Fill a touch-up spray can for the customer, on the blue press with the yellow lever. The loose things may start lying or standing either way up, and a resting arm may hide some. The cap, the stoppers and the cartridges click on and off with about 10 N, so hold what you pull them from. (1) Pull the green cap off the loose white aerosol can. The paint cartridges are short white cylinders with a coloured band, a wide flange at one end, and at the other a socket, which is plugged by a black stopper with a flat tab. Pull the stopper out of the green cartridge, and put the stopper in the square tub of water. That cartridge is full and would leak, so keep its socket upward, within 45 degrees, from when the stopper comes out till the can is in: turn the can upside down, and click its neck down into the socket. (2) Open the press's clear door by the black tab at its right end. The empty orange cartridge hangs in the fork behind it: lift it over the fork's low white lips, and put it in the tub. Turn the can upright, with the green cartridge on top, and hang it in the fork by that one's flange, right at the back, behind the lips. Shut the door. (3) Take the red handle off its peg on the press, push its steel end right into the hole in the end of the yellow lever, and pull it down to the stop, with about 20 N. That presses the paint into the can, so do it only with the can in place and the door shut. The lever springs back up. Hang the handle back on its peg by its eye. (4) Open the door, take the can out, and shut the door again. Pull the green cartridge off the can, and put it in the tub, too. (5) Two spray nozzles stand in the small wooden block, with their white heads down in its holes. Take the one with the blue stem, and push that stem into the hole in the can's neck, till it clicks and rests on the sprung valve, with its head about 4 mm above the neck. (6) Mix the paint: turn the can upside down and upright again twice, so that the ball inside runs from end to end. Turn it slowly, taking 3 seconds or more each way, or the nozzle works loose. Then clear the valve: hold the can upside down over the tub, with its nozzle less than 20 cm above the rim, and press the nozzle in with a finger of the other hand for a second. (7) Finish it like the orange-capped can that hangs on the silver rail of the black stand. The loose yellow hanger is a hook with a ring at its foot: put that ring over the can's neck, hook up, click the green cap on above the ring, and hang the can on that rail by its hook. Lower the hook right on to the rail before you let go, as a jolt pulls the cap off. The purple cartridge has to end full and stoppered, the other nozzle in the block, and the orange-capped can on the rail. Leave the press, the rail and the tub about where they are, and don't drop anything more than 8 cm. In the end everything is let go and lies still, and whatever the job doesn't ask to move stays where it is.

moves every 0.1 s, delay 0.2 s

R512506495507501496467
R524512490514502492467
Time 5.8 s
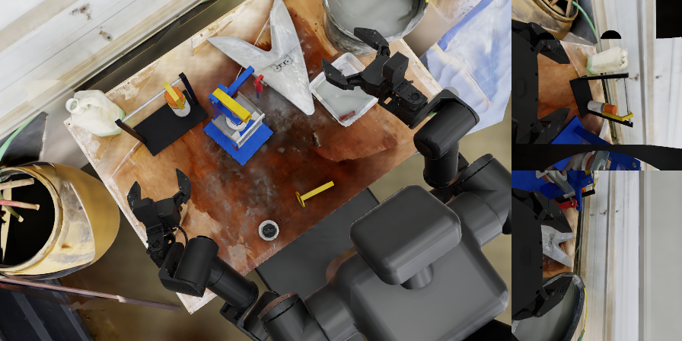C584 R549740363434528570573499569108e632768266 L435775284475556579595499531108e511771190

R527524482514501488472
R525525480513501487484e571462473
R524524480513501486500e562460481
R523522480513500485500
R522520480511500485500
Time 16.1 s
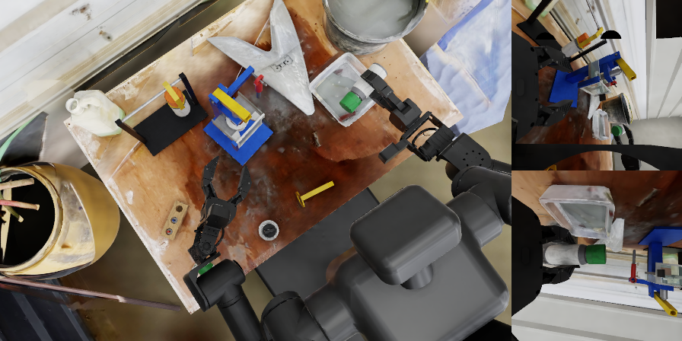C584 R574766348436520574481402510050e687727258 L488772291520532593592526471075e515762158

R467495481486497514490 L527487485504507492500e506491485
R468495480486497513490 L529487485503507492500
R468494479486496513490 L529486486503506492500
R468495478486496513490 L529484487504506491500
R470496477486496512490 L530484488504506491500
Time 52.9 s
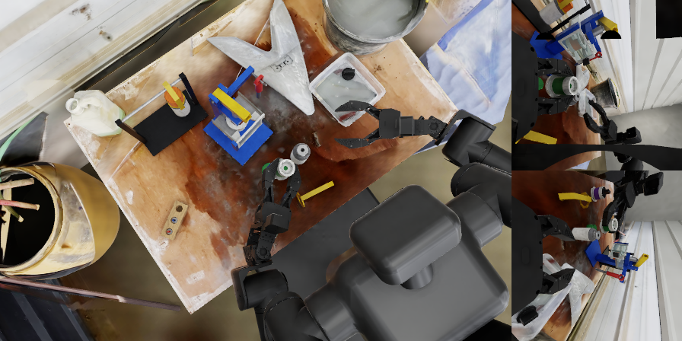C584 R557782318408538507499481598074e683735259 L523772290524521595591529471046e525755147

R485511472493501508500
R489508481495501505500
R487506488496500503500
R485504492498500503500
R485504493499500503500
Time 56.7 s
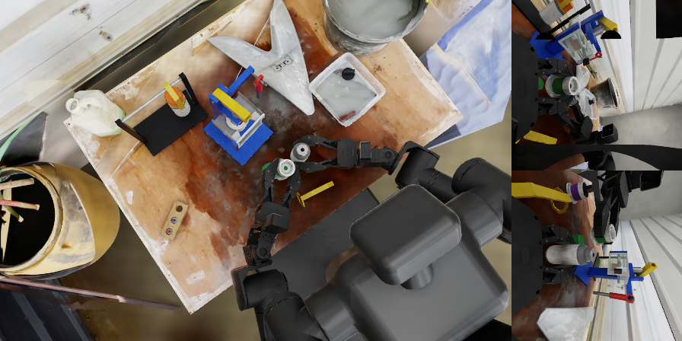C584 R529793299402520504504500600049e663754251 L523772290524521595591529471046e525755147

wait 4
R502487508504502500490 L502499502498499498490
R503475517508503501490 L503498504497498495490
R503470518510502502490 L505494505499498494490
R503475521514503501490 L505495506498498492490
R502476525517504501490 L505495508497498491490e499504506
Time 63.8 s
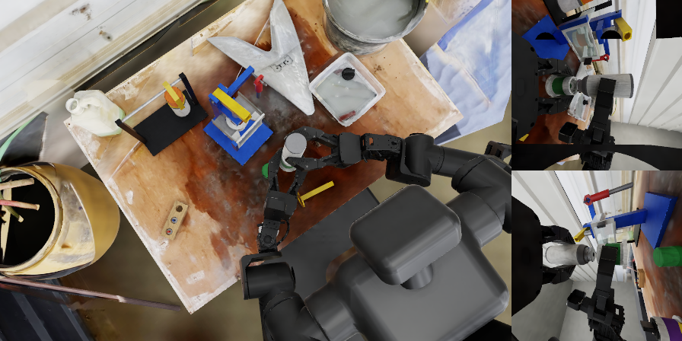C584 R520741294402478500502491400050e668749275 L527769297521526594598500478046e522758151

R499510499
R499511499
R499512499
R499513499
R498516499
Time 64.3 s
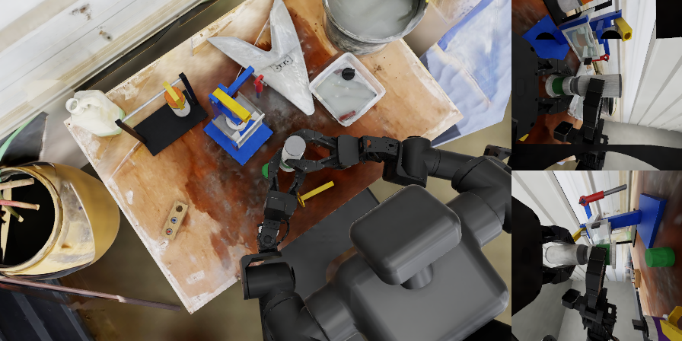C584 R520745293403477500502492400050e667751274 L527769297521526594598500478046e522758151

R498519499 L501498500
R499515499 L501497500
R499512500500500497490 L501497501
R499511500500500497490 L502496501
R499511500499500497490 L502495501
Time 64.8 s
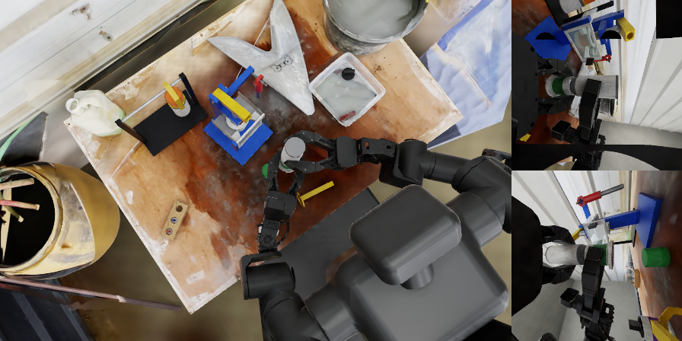C584 R520748293403475500502492400050e666752272 L526771297521527594598500479046e522758151

R499506500499500497490 L501495501
R499501501 L501495501
R500495501 L502495501
R500491501 L501496500
R500494501 L501499500
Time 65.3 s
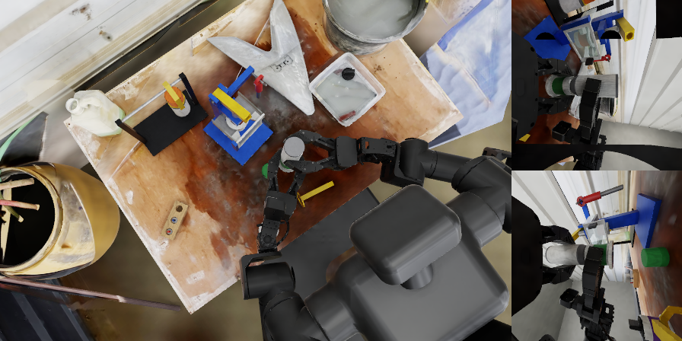C584 R520747293403478500502492400050e666751273 L526770297521527594598500478046e522758151

R500497500
L500504499
L500504499
L500504499
L500504499
L500504499
L500504500
L500503500
L500503500
L500503500
L500503500
L500503500
L500503500
L500502499
L500502499500500500530
L500502499500500500530
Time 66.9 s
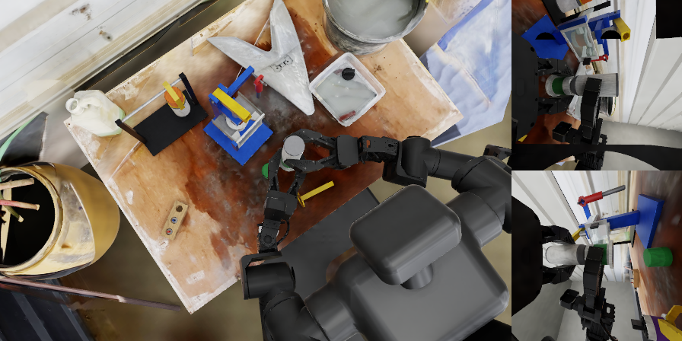C584 R520746293402479500502491400050e667751274 L527768297521525594598500478046e522758151

L500502500499500500526
R500503501 L500498500500500500512
R500503501 L500496500
R500503501 L500496501
R500502501 L500496501
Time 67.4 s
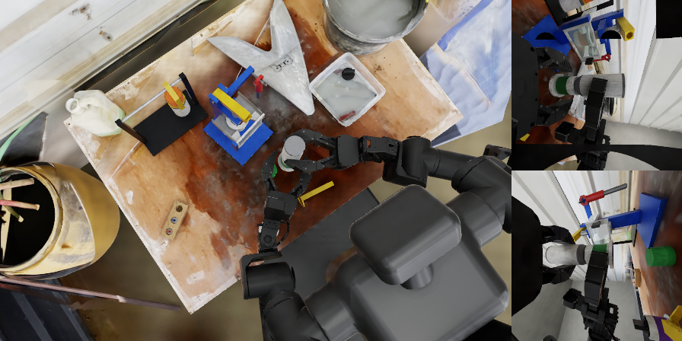C584 R520745293402478500502491400050e667751274 L527770297521527594598499478074e522758151

L500496500
L500497500
L500497500
L499496496
L498495492
R503503508498501499490 L495491482
R506506515495501497490 L493489473
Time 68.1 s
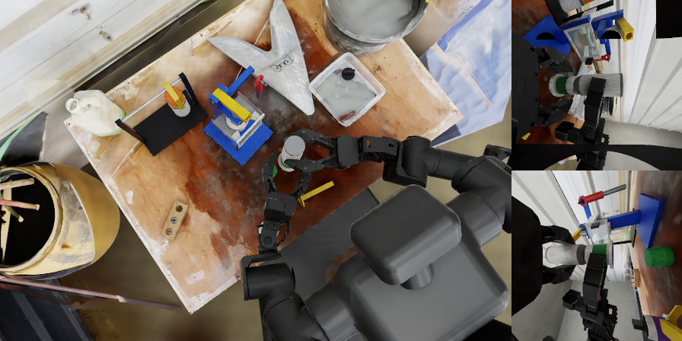C584 R520746293402478500502491400050e667750274 L527770296521527594598499478074e522757149

R509509523492501495490 L487492469501500504475
R512507527490501495490 L482495469502500507475
R512505526490502495490 L481496472502499507481
R514504527488502494490 L478500478503499511493
R516503530485502494490 L475501483505499516500
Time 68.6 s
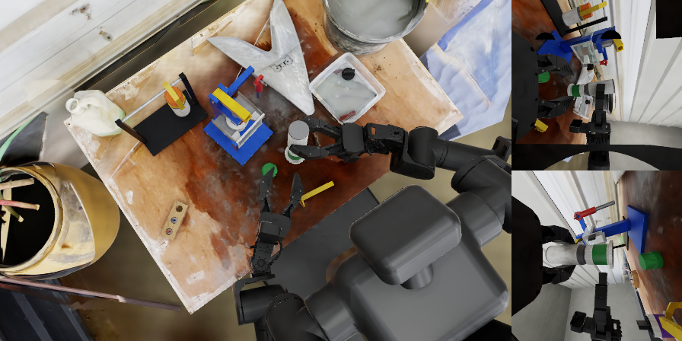C584 R524749303401485505499477403050e671746278 L521766282520525595597506478054e523746138

R510501520491501496490 L484503490503499510500
R510500517491502497490 L487503496503499510500
R514499522485503496490 L483500499505500516500
R517498525483503495490 L482501503505500518500
R516497523483502496490 L484500507505499518500
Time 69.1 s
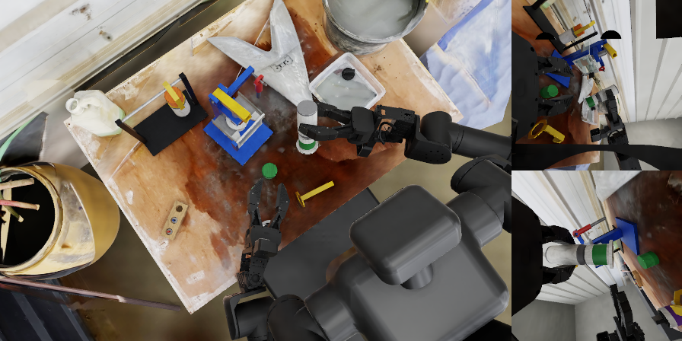C584 R530749314401494510494457410050e675740282 L513767276514523596595525480050e523740133

R516497521483503497490 L488499511505500518500
R517497521484504497490 L491498513505500518500
R517496517483503497490e511477506 L493496515505500518500e496514511
R516496516483504497490e510478505 L496496517505501518500
R516496514483504497490 L497495519505500517500
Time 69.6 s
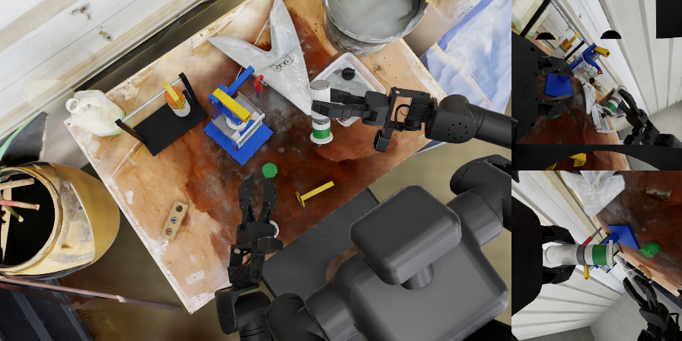C584 R539747327401506516485428432050e682729286 L505768281506518598579560484050e518744136

R516496513483504498490 L498496520505500517500
R517495513483504499490 L500495520505500518500
R518496512483505499490 L502495521504501518500
R518497511483505500490 L504494521504501517500
R518496510482505500490 L505493520505501518500
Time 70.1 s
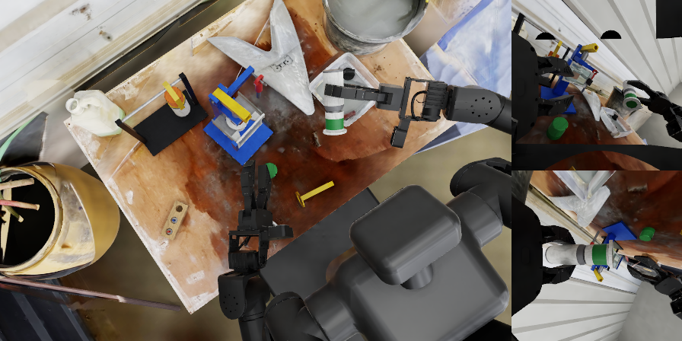C584 R547745334403515519478411461050e685721286 L503767290501512599554583489050e515751143

R518497509482505500490 L507493518505501518500
R518497507483505501490 L508493517504500517500
R519499506482506501490 L510492514504501517500
R519499505482506501490 L512490512504501517500
R519500503483505501490 L513491513504502517500
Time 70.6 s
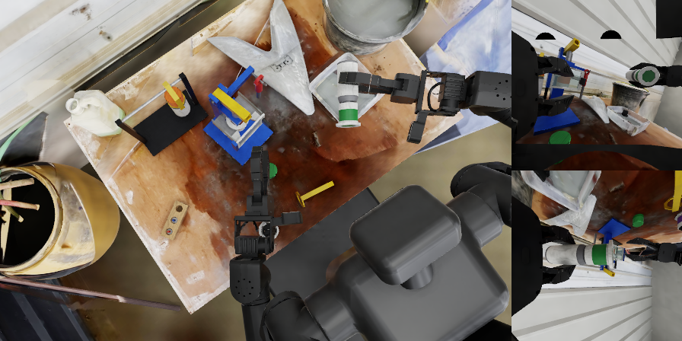C584 R554743337405521521477403491050e688719281 L506766299498506600527596494050e514756150

R520501502483505501490 L514489515505502515500
R520502500482506501490 L508492510503502508500
R520503499482506502490 L504496503
R520504497482506502490 L501498500
R521506497482505502490
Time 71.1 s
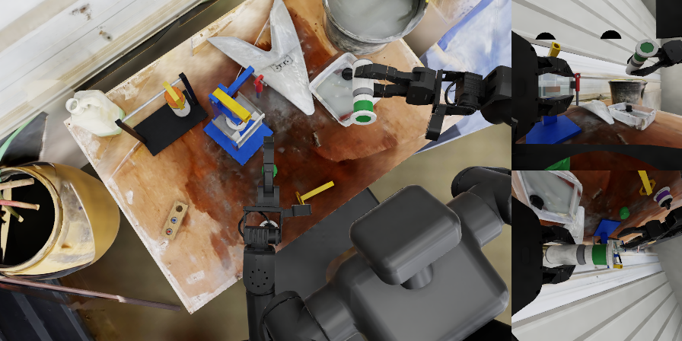C584 R565743338407528522480407530050e690717271 L511762305500500600500600500050e513760155

R521507495483505502490
R522509494483506502490
R523511492482506503490
R523513491482505503490
R524516490482505502490
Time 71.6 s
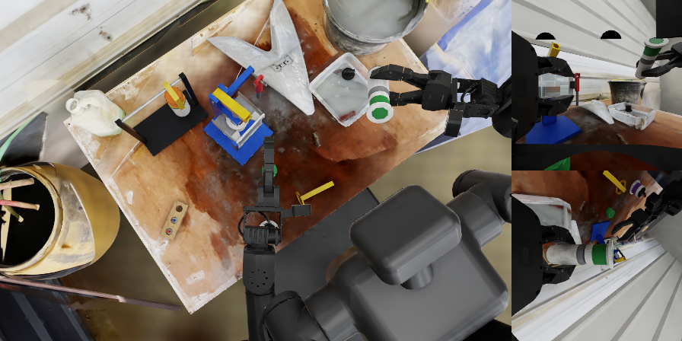C584 R574745336407531522487419557050e692715262 L511762305500500600500600500050e513760155

R525518488482505503490
R525521486482504503490
R523523487484504502490
R517517490489503502490e499498488
R513514491492502502490e498501491
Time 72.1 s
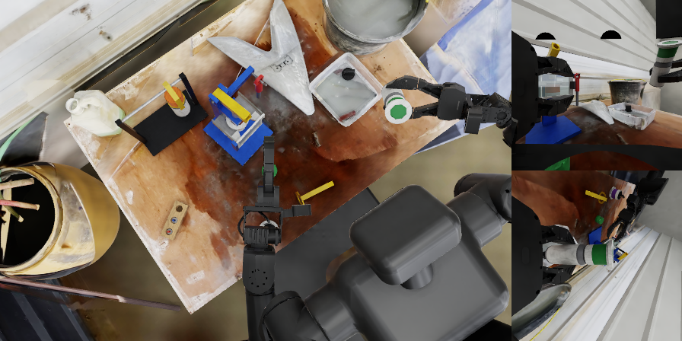C584 R586753330407533519496442581050e693709253 L511762305500500600500600500050e513760155

R511513493493502502490
R509512494494501502490
R508510494495501501490
R506507495496501501490
R505506496497501501490
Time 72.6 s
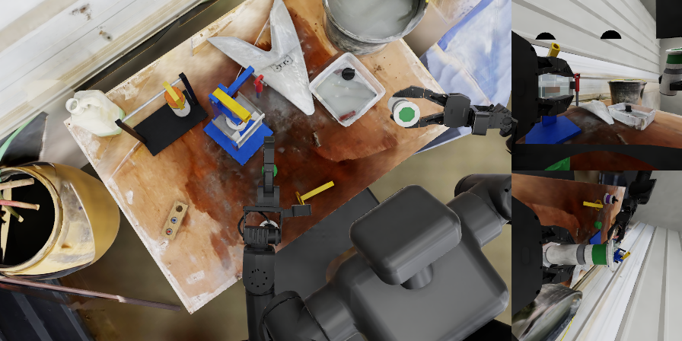C584 R592761326407533517500455590050e693709250 L511762305500500600500600500050e513760155

R505506496498500501490
R505505496497500501490
R504504497497501501490
R503505497
R502503497
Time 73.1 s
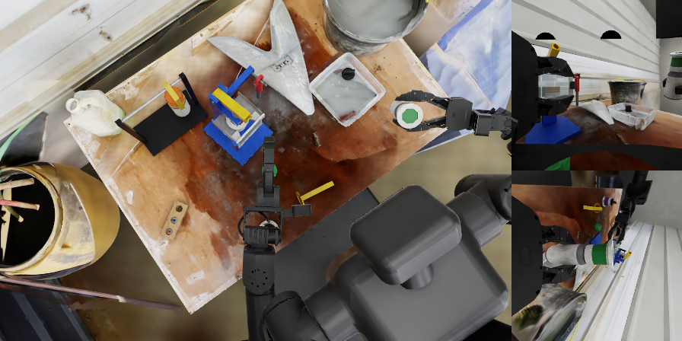C584 R595764324407533516502461592050e693708249 L511762305500500600500600500050e513760155

R502501499
hold
hold
hold
hold
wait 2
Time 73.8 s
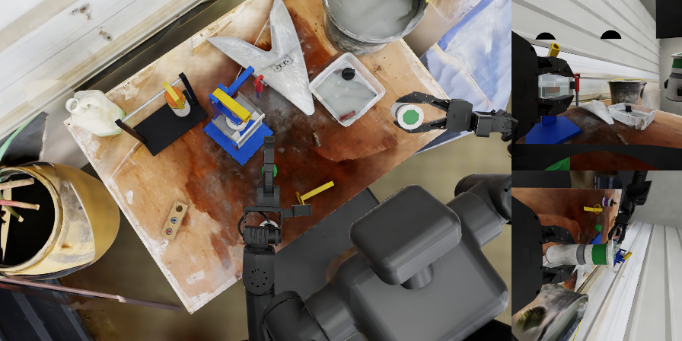C584 R596765324407533516502462592050e692708249 L511762305500500600500600500050e513760156

hold
L499499512
L498498523
L499498525
L500499521
L500500512
L500501504
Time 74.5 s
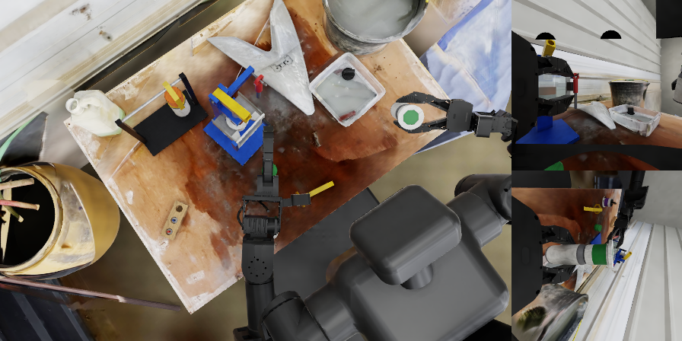C584 R596765324407533516502462592050e692708249 L510761312500500600500600500050e512764162

L500502501500500500468
L500502501500500500468
L500502501500500500477
L500500501500499500491
L500499501500499500493
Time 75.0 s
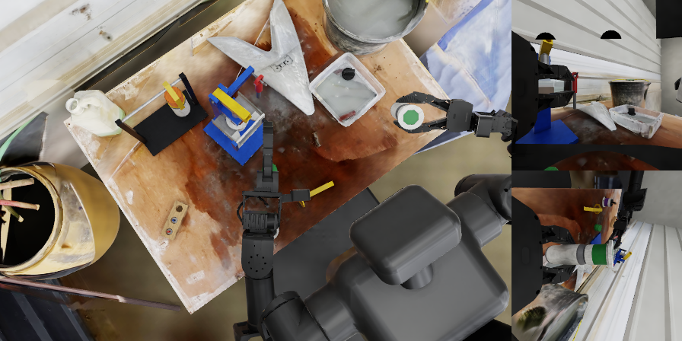C584 R596765324407533516502462592050e692708249 L510761314501500600500600500027e512765165

L501499501500500500493
L500499500500500500493
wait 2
L503499498500501500490
L505499495500502500490
L508499487501504500490
